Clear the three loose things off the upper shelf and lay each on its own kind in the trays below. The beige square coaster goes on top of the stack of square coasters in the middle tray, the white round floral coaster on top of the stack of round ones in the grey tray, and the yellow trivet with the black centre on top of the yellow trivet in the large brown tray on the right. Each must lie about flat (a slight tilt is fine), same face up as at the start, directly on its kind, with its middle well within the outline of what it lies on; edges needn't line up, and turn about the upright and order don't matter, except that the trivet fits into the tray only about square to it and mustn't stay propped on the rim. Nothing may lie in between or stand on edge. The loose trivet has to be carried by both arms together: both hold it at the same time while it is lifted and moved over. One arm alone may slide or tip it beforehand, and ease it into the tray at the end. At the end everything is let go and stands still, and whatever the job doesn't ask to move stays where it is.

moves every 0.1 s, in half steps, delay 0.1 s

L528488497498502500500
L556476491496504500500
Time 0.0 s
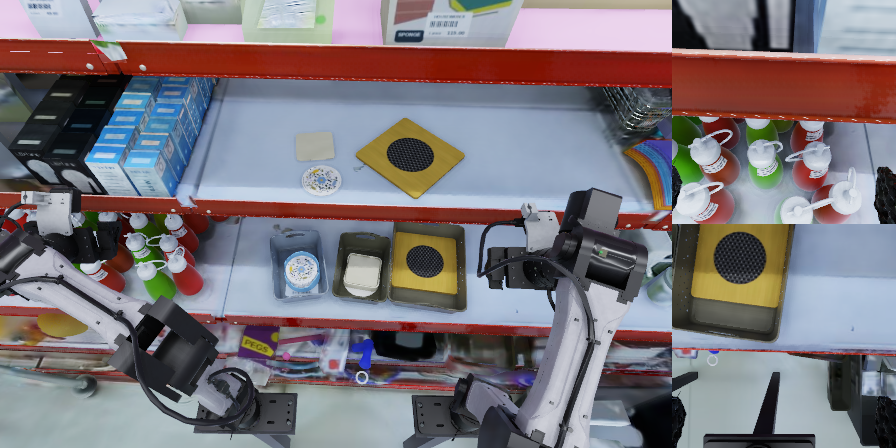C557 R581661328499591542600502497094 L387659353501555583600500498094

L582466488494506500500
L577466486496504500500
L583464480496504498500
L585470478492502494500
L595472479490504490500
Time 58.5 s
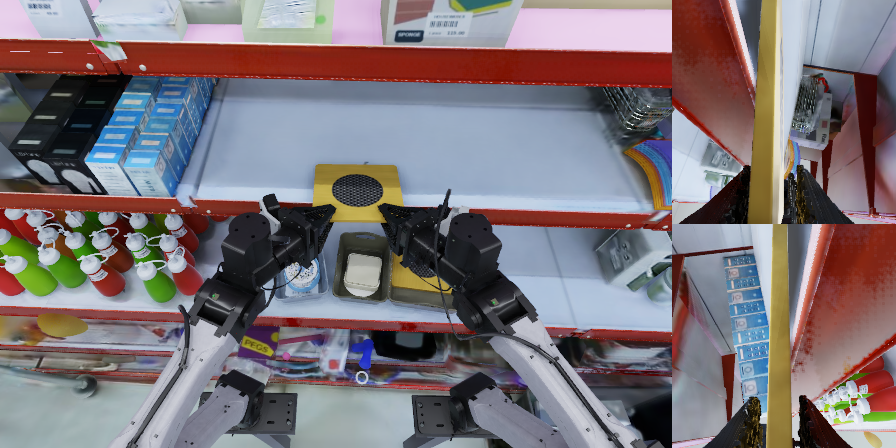C557 R522647353440517578501598479021 L501646352567516573502402519021

R502496498 L504502506
R500496498 L504504506
R500498498500498500480 L504504504498500498480
R500498498500498500480 L504506504498500500480
R498498498500498500494 L502504502500500500494
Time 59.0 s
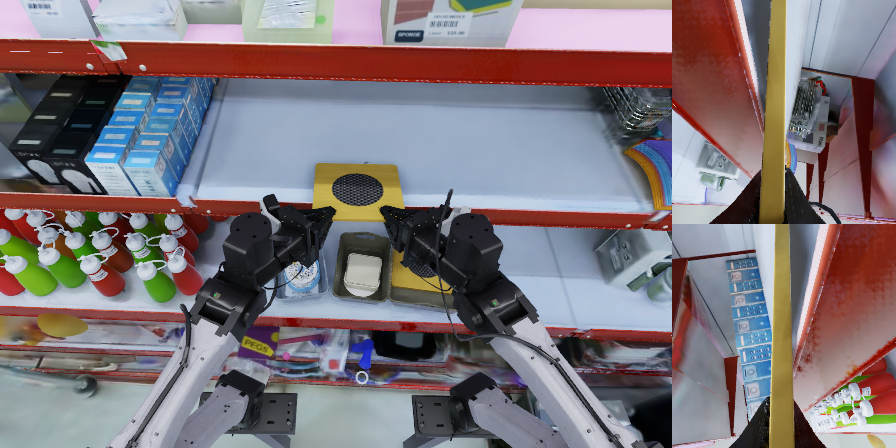C557 R523646353441517579500598479007 L501646352566516574500402520007

R498500498500498500494 L502500502502500502494
R498500498500498500494 L502500502502500502494
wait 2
R498496498 L500494500
R498492498 L500492500
R498492498 L500492500
R498492498 L500490500
R498492498 L500490500
R498492498 L500490498
R498492498 L500488498
R498492498 L500488498
R498492498 L498490500
R496492498 L498490500
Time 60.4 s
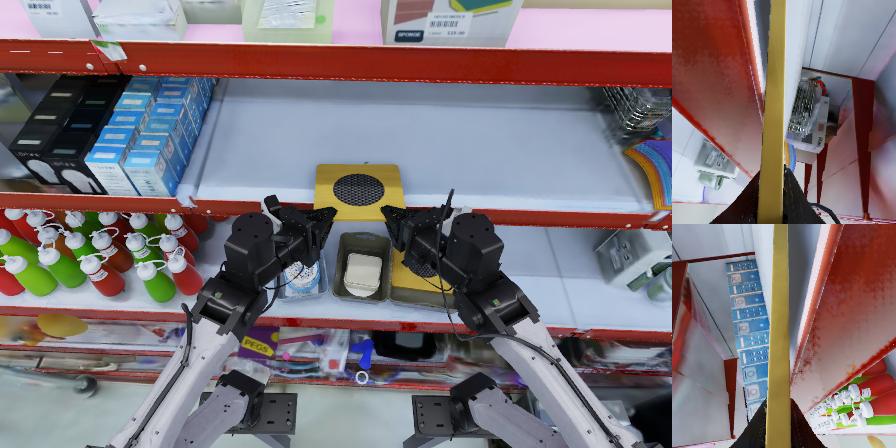C557 R523646353441517579500598479007 L501646352566516573500402521007

R496494498 L498490500
R496494498 L498490500
R496496500 L498492500
R496498500 L498496500
R496500498
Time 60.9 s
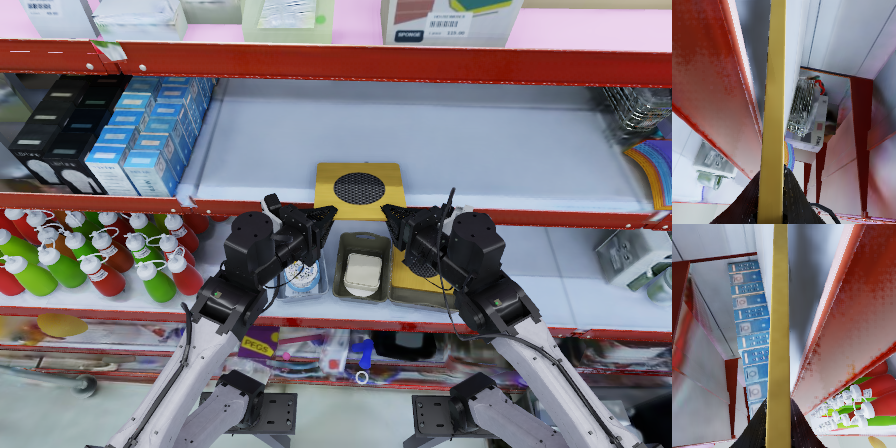C557 R523645353441517579500598479007 L501645352566515573500402521007

R496502498
R496502500
R493482488504500500494 L496482492506502502494
R491464478508502500494 L493462482510504502494
R492456454512504499494 L492454460512506501494
R493460432510504498494 L495460438512508501494
R500474414508504498494 L500474418508508500494
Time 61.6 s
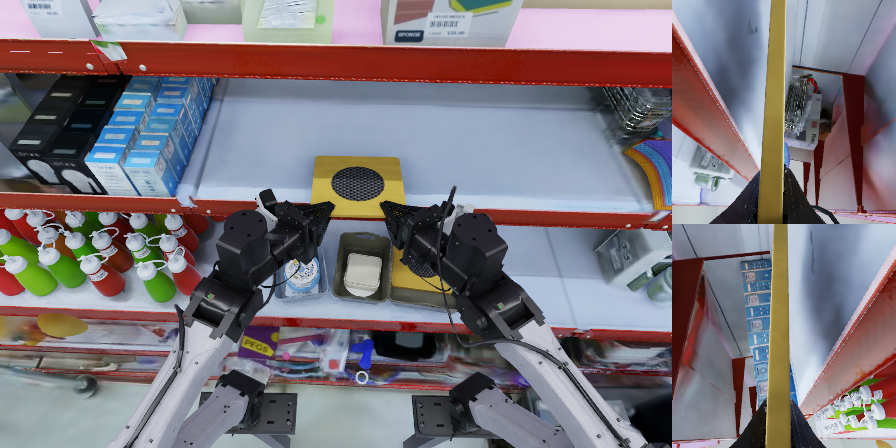C557 R522639348443512581499599485007 L500639348566511574501401515007

R503484406 L506486410504506500494
R505498428 L507498430
R507508430 L505504430
R504514426496500496494 L504510426498502500494
R505516428 L503514428
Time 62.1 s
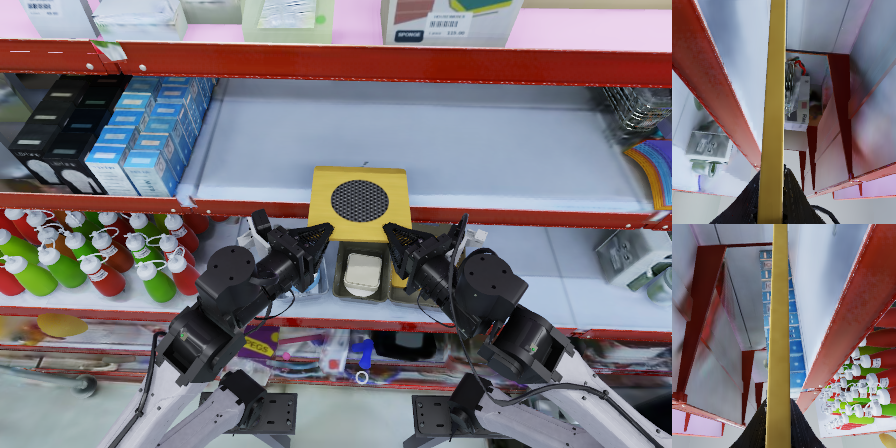C557 R522634332444507582500600491007 L500634332568506573500400508007

R503532432 L501532432
R505544434 L499548436494500502494
R505572444492502498494 L497576446492498502494
R506600458490504498494 L498602460488498503494
R505586482490506500494 L499588482488496503494
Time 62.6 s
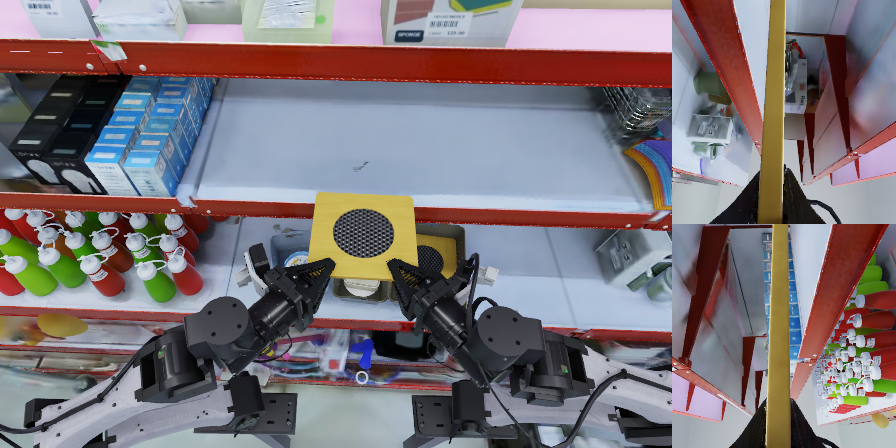C557 R522637318441506581500600493007 L501637319569505572500400507007

R506584496492506500494 L498588496490496502494
R504590504494506498494 L500596502492496502494
R502596504494506498494 L502602502492498502494
R507598512490506498494 L504604510488498503494
R511598521490506498494 L507604520486496503494
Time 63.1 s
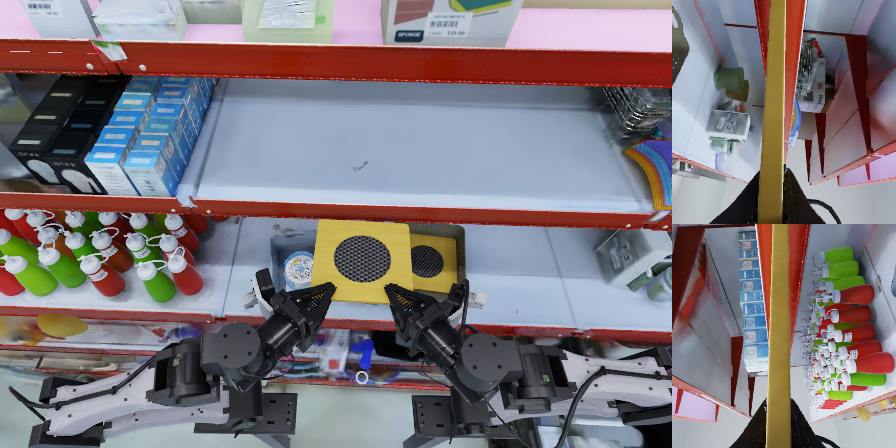C557 R523653316441509580500599489007 L501652317570508571500401511007

R509588522490504498494 L511592519488498503494
R512586533486502499494 L516592533484498503494
R516584545484502499494 L518590545482498501494
R514576543484502499494 L518580541482500501494
R522570547482502499494 L530572547480502503494
